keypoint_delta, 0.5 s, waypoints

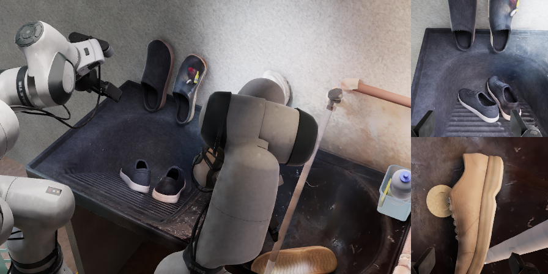R 184 1167 912, 44 77 -47, 34 -63 -70, 89. L -273 822 1128, 28 82 51, 87 0 -48, 89. Camera 1085, 0 65 76, 100 0 0

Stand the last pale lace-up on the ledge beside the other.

R535562461497504504500499497 L500500500496500502504500498
